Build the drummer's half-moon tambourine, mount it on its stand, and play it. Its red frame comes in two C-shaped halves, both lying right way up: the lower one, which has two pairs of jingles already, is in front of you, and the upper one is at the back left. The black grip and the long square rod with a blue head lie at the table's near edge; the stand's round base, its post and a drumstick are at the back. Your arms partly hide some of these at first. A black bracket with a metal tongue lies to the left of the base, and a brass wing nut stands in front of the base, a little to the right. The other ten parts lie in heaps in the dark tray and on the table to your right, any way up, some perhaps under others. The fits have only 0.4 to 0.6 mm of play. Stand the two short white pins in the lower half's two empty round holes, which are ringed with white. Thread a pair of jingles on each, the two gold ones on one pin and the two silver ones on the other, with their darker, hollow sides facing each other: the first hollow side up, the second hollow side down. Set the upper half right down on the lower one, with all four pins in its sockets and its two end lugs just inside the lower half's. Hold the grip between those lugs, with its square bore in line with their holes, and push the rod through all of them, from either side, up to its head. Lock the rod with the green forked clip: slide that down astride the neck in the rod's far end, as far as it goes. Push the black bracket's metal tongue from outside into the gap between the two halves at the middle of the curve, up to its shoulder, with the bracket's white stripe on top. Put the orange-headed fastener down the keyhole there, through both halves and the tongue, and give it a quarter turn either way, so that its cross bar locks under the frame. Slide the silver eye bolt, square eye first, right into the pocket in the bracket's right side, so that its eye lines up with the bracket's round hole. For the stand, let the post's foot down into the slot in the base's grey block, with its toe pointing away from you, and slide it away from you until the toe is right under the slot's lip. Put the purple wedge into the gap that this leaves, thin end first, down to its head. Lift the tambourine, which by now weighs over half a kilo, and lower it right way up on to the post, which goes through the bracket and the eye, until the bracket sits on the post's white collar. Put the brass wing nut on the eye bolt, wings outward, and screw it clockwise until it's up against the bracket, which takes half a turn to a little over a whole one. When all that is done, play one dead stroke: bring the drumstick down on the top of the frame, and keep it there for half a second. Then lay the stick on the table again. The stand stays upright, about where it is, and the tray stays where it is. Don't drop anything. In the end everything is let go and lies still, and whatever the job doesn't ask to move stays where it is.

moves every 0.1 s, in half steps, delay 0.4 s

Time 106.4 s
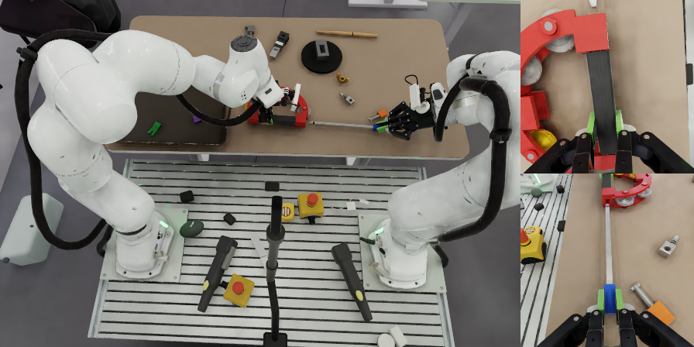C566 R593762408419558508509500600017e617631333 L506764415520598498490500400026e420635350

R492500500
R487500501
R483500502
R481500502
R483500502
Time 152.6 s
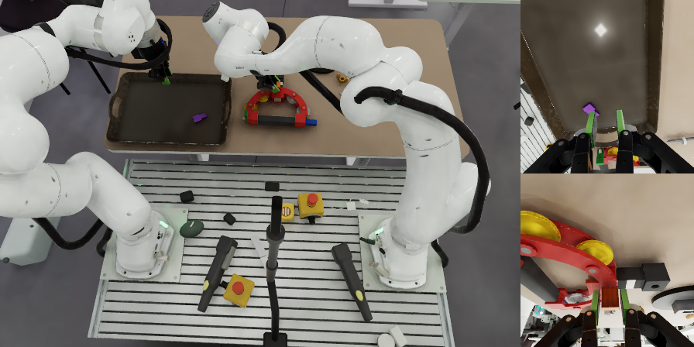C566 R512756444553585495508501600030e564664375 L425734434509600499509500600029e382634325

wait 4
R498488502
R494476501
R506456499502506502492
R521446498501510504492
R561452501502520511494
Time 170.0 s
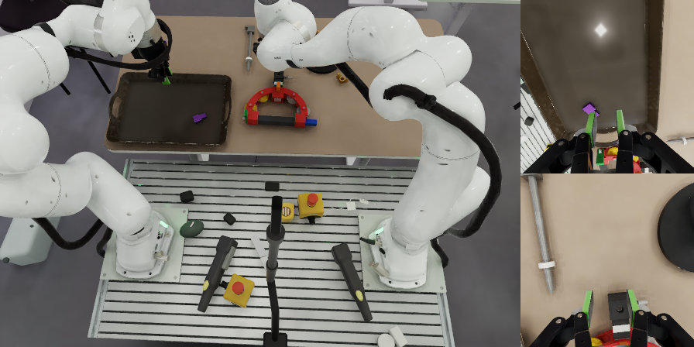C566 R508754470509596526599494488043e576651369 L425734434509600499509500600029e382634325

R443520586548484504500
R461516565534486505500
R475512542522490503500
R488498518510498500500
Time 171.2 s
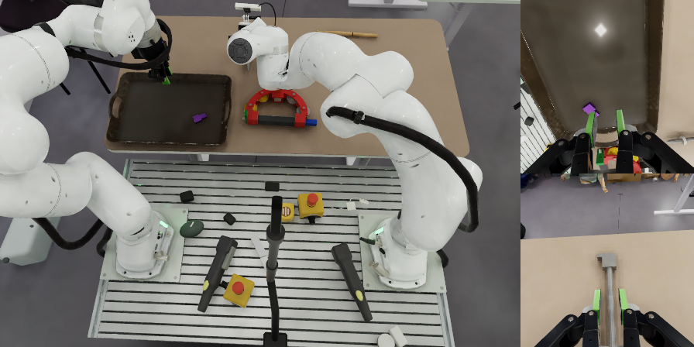C566 R487757500504564577600499495026e556670373 L425734434509600499509500600029e382634325

R500528508
R500520510
R498514508
R498512508
R498512508
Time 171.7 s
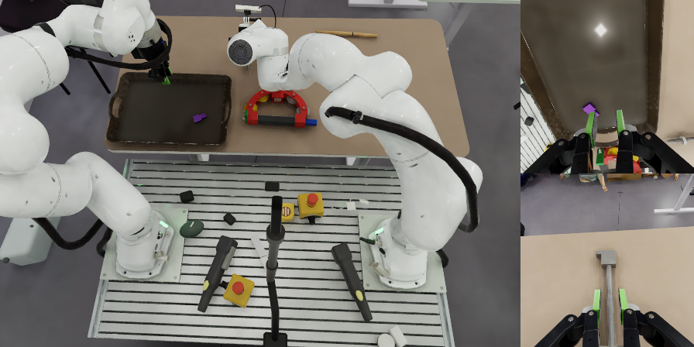C566 R487761501504565576600499495026e556671374 L425734434509600499509500600029e382634325

R501510506
R501510506
R499510506
R497506505
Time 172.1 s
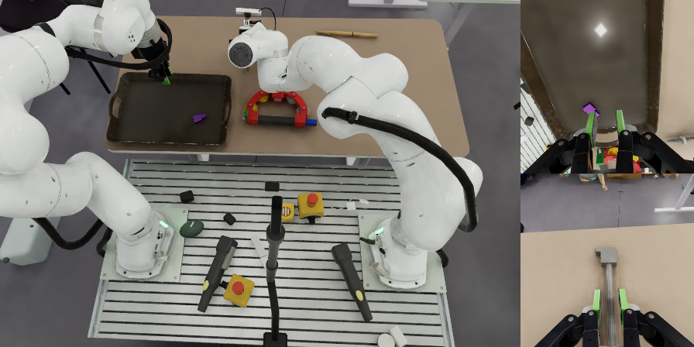C566 R487764502504565576600499495026e555674375 L425734434509600499509500600029e382634325

hold
R500498502502498500474
R502500502502498500474
R502500500502498500477
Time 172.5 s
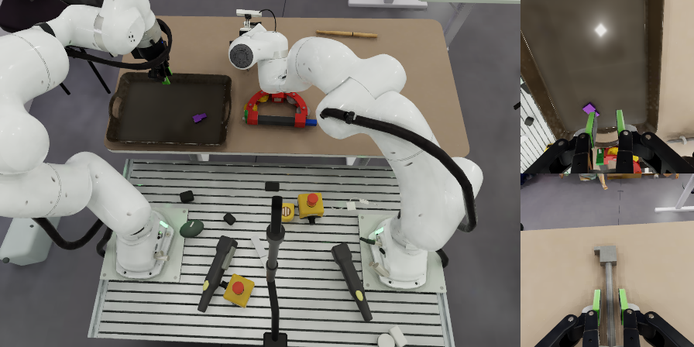C566 R487766502504565576600499495026e555675375 L425734434509600499509500600029e382634325

R500500500500500500486
R498498500500500500490
R500500500500500500490
R500500500500500500490
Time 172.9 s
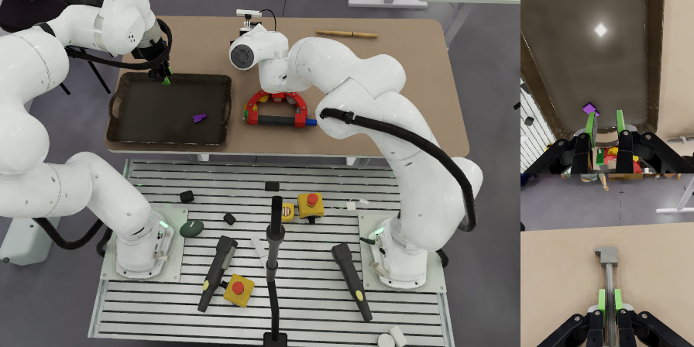C566 R487766503503564577600500496014e555676376 L425734434509600499509500600029e382634325

hold
R500486500
R500472500
R511450498495510503490
R522442494490520506490
R539446490483534513490
R550454486477544520490
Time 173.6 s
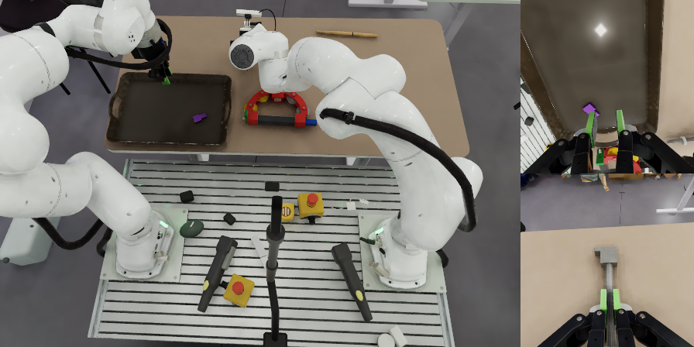C566 R487766503503564577600500496010e555675375 L425734434509600499509500600029e382634325

R557462484473546521490
R556458486473546523490
R561462484470544524490
R563464485470542524490
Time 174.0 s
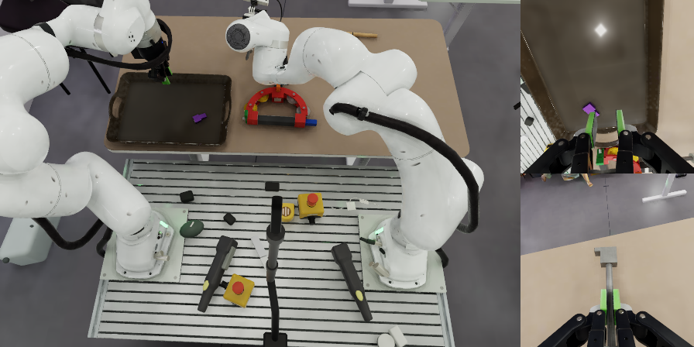C566 R493754502512571570597507476010e559668374 L425734434509600499509500600029e382634325

R567466484470540526490
R567468484471540529490
R569472482470536533490
R572476481470536534490
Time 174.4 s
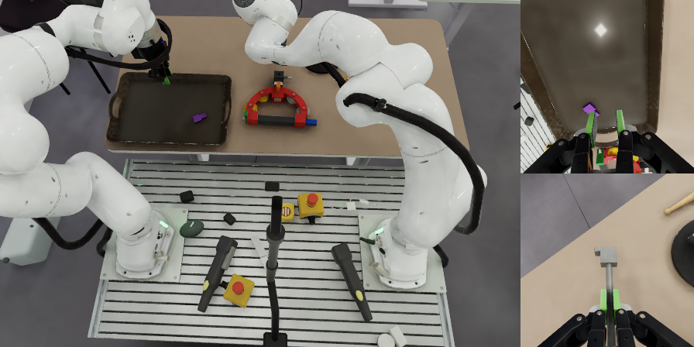C566 R506745498519586547580514442010e565663375 L425734434509600499509500600029e382634325

R572480481469532538490
R570484480471530541490
R569488482474528544490
R567492482476526546490
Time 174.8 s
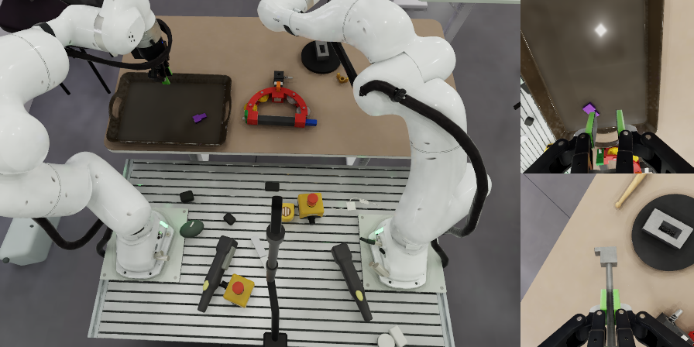C566 R522739495509597523555514418010e575658377 L425734434509600499509500600029e382634325

R561500481477524548490
R559504484481522551490
R550508486486520548490
R544508487488518545490
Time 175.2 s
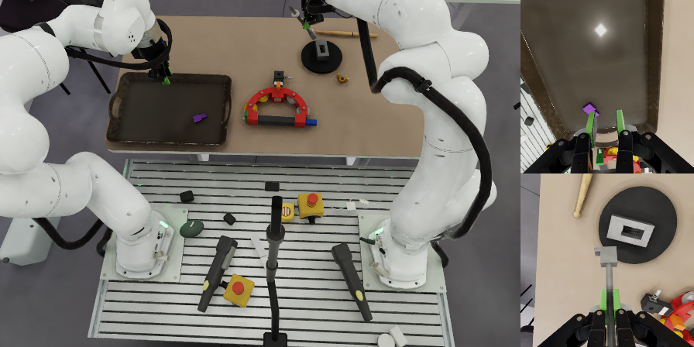C566 R536736492486599505533509406010e586653377 L425734434509600499509500600029e382634325

R525506489491512531490
R513502495495506522490
R498496500498502510490
hold
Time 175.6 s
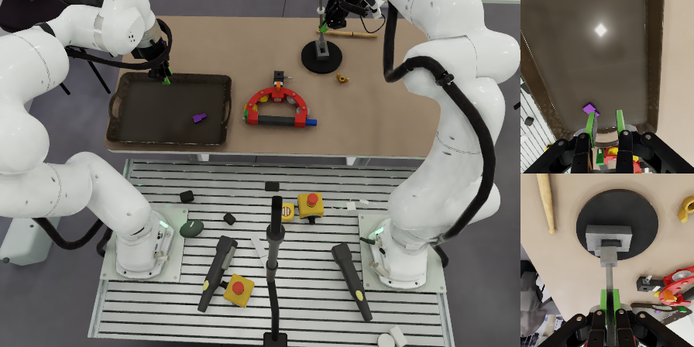C566 R550737488449586496512502401010e599649376 L425734434509600499509500600029e382634325

hold
hold
hold
hold
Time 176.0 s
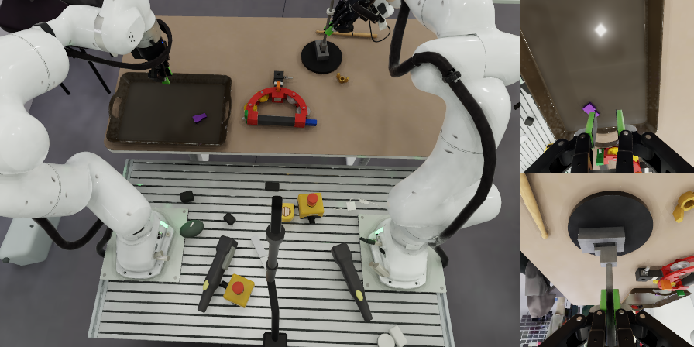C566 R553738487438578495507500400010e602649376 L425734434509600499509500600029e382634325

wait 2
R500502500
R502506500
R500510500
R500510500
R500508500
R500508500
R500508500
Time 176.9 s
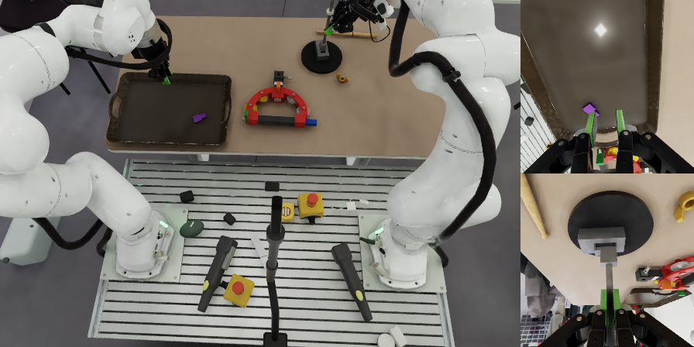C566 R553739487438578495507499400010e603649377 L425734434509600499509500600029e382634325

R500510502
R500514500
R500516500
R498516500
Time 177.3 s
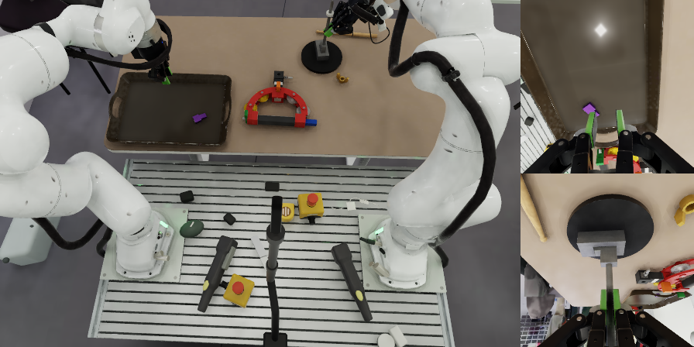C566 R553740487438578495507499400010e603649377 L425734434509600499509500600029e382634325

R498516500
R500516500
R500514500
R499510504
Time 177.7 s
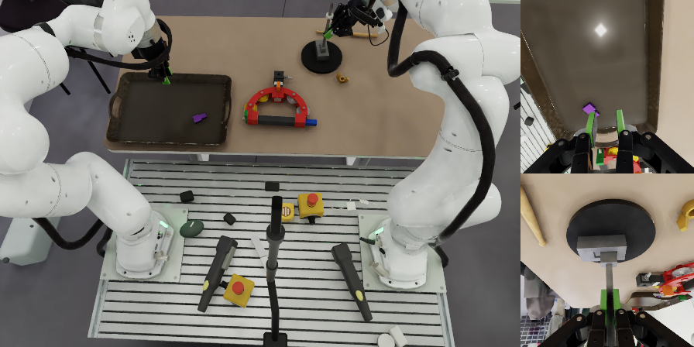C566 R553743487438578495508499400010e602650378 L425734434509600499509500600029e382634325

R499506506
R498504510
R497502512
R499502512
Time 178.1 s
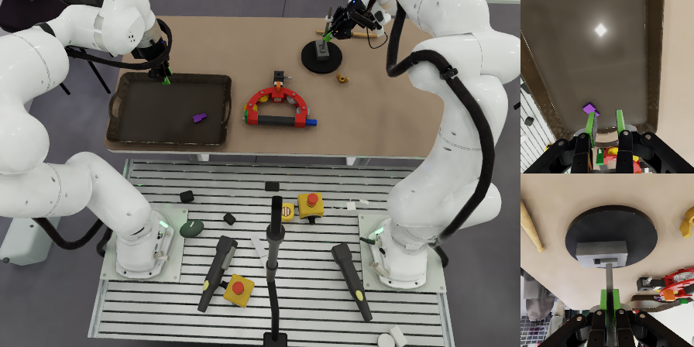C566 R553746487438578495507499400010e602651379 L425734434509600499509500600029e382634325

R500502510
R498502508
R499502506
R499502506
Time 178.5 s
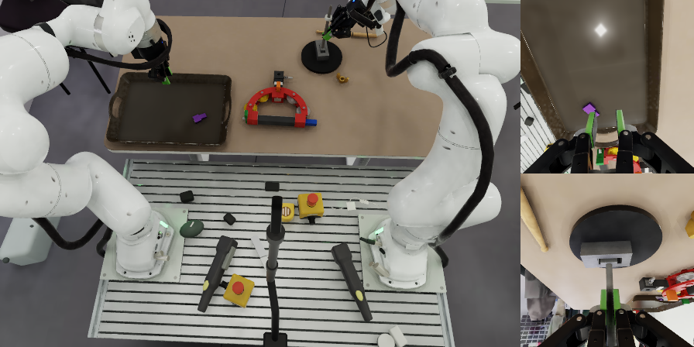C566 R553746489438578495507500400010e602652380 L425734434509600499509500600029e382634325

R499502506
R499502506
R499502506
R499502506
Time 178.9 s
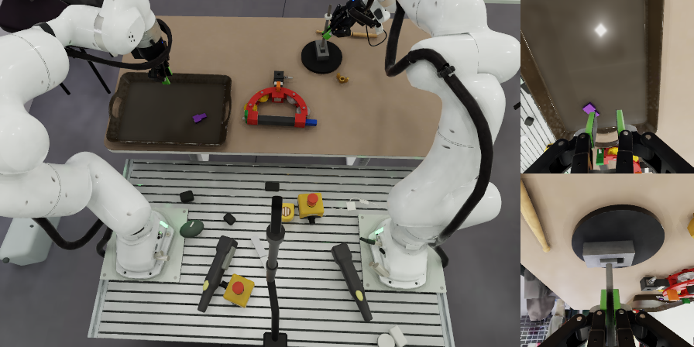C566 R553746490438578494508499400010e602653381 L425734434509600499509500600029e382634325

R501502504
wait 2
R502502502502502500516
R500502500500502500516
R500502498500500500516
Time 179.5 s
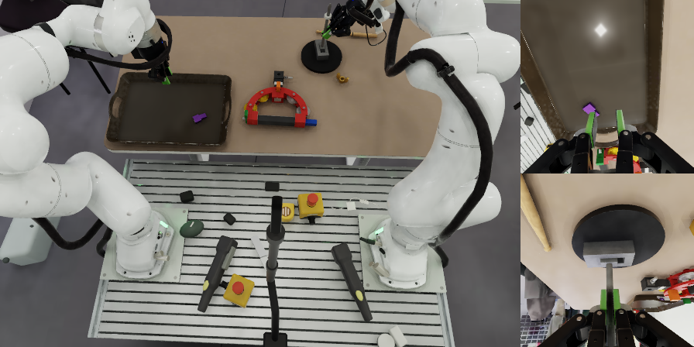C566 R553746490438578495508499400010e602653381 L425734434509600499509500600029e382634325

R500498490498498500507
R503496495
R501498494
R499500496
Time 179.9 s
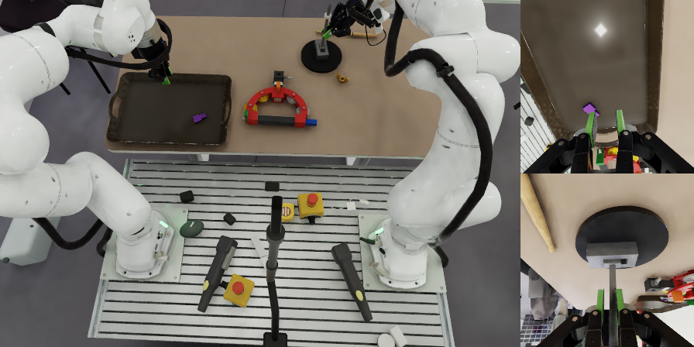C566 R553746492438578496506500400022e602653381 L425734434509600499509500600029e382634325

hold
hold
hold
hold
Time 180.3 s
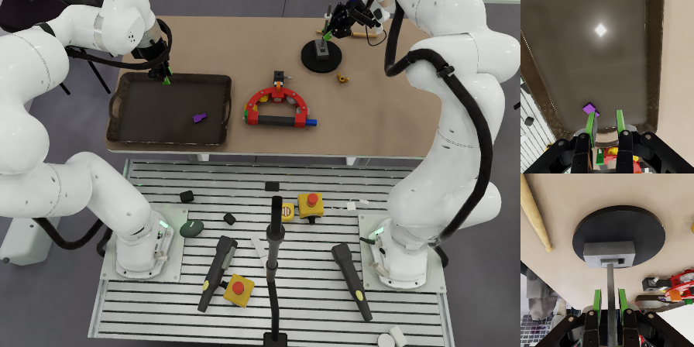C566 R553746491438578496507500400026e602653381 L425734434509600499509500600029e382634325

hold
R506494501 L516508483502486492511
R510488500 L531516468501472484511
R524470501 L550546447502462480508
R535458501 L555566442502454480500
R547454490498500498500 L558588447503452486500
R554460477499500494500 L551594454504452491500
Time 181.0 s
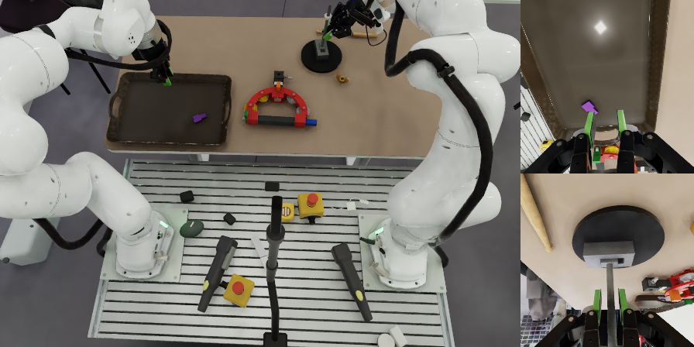C566 R553745491438578496507500400026e602652381 L427734432512599500502500600036e382634324

R565472453499498487500 L535574471503462497500
R575476436499498484500 L525552481502474498500
R577482427500500482500 L509518496500488498500
R574484424500500482500 L502506498
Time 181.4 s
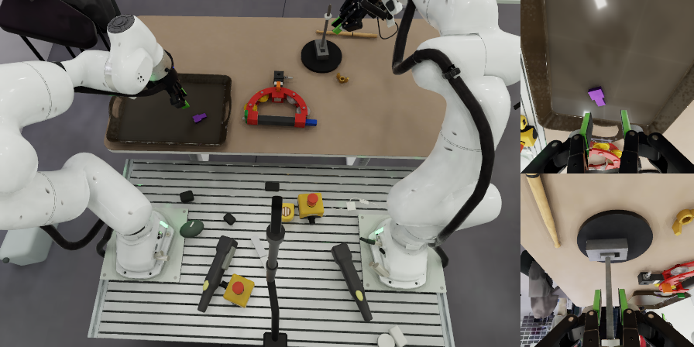C566 R561737490439579496507500400026e605649377 L438749421523597507468501595040e379636318

R569490419500500482500
R567490416502500482500
R562492411502500480500
R555494407503500478500
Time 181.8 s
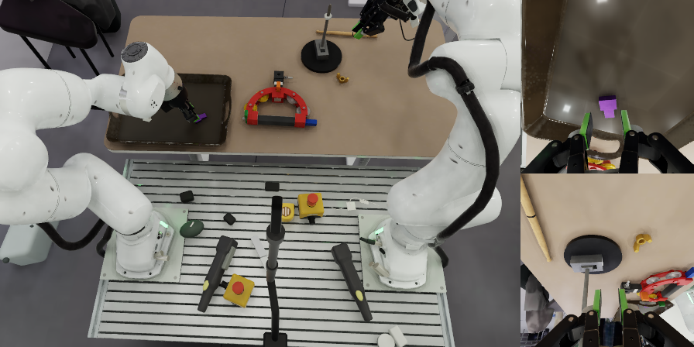C566 R575732479448585495507498400026e606642367 L443758417523597512454500589040e383634320

R545500405503500476500
R538502400503500476500
R518510399504500474500
R501516400504500472500
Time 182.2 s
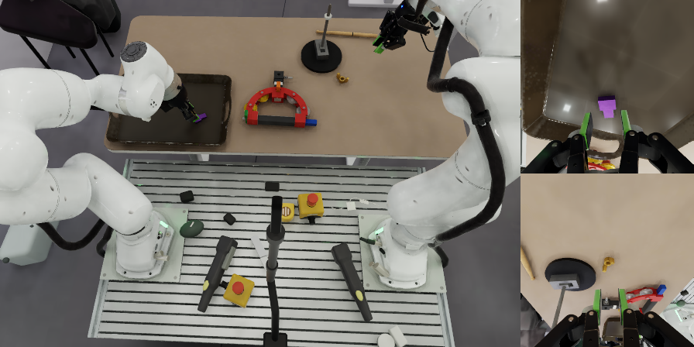C566 R591730459462592495507498400026e608633347 L443758418523597512454500589040e383634320

R482522424505502475500
R475520445507502479500
R487512477502500490500
R499504496
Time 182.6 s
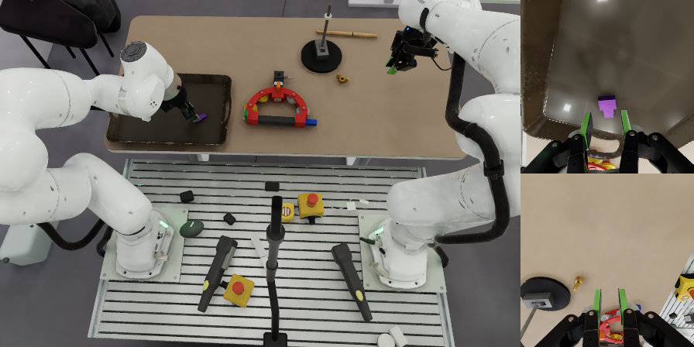C566 R597730437480598497508498400026e607630326 L443758418524596512454500589040e383634320

R507498508
hold
R496500499
hold
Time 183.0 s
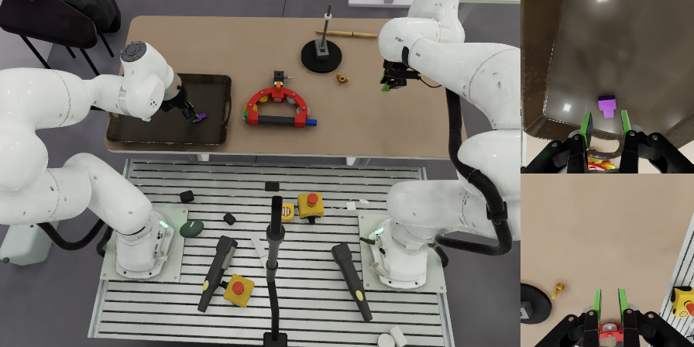C566 R593734427492600500507500400026e605631313 L443758418524596512454500589040e383634320

hold
hold
L500510500
L500522502
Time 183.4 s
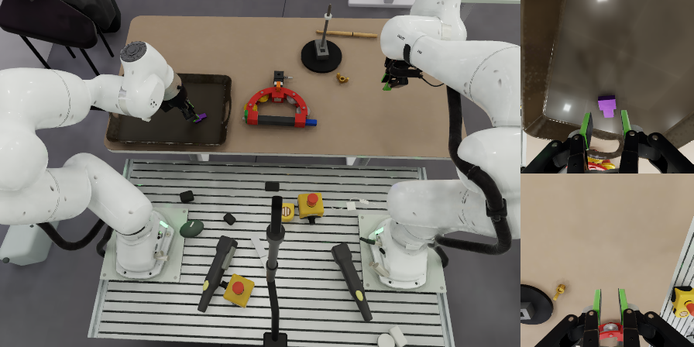C566 R594734428492600499507500400026e605631314 L443758418524596512454500589040e383634320

L502530502
L503526505
L502516502
L500514502
L500512502
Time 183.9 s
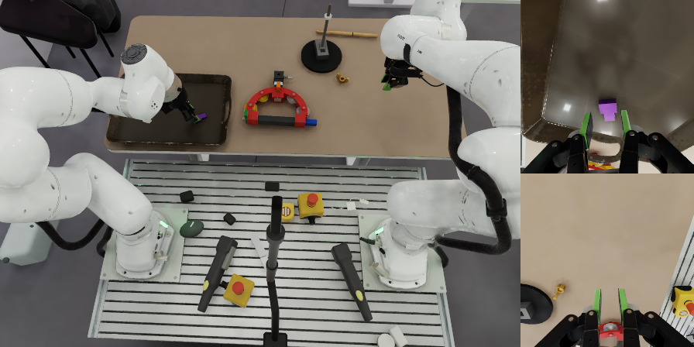C566 R594734428491600499507500400026e605631314 L443761417524596512454500589040e384634322

L502514502
L501516504
L500514502
L500508502
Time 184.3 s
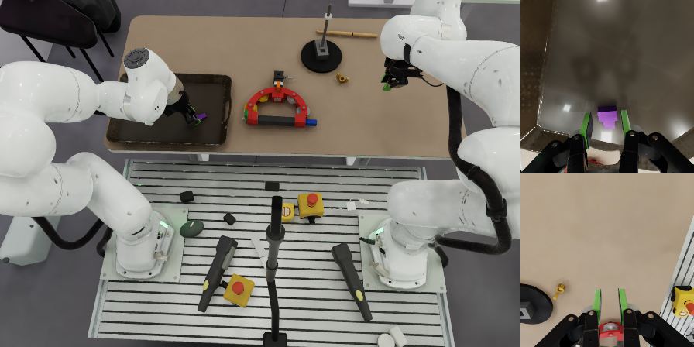C566 R594734428491600499507500400026e605631314 L443764417524596512454500589040e386633326

hold
L500500502500502500460
L500500502500502500460
L500500502500500500463
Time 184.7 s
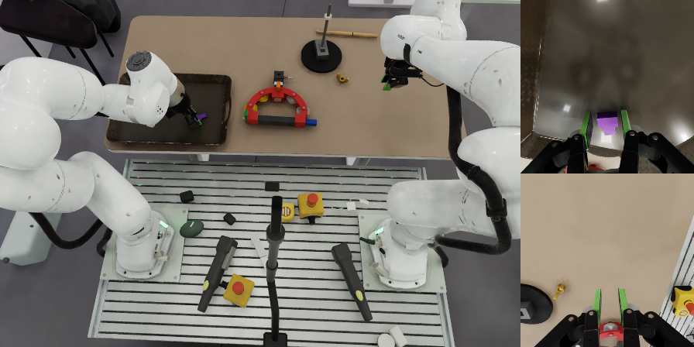C566 R594734428491600499507500400026e605631314 L443767418524596512454500589040e387633329

L500500500500500502473
L500502500500500502474
L500502500500500502474
L498502502500500500474
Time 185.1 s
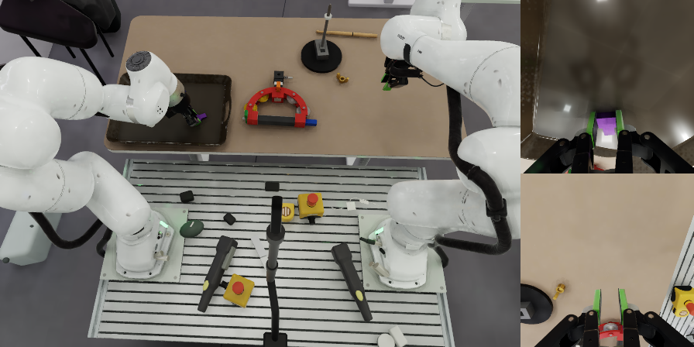C566 R594734428491600499507500400026e605631314 L443767418524596512454500589026e387633329

hold
hold
hold
hold
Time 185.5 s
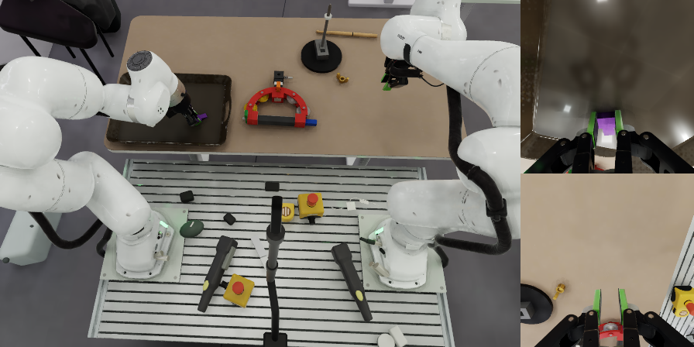C566 R594734428491600499507500400026e605631314 L444767418523596512454500589026e388633329

L498486500
L498470500
L518442510503510507490
L539428521507520514490
L569432539511532525490
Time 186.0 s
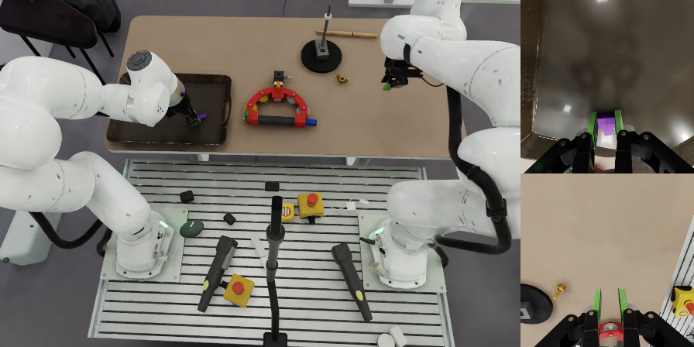C566 R594734428491600499507500400026e605631314 L443767418524596512454500589026e388633329

L583442551514540532490
L598452558515542534490
L598456558515540534490
L596462558515536534490
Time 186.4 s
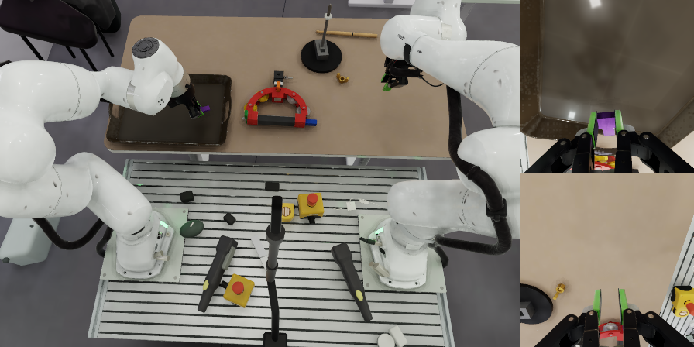C566 R594734428491600499507500400026e605631314 L449756421518597513466494594026e388633325

L598464560518536532490
L601470561518536532490
L600474560518534532490
L601476561519534535490
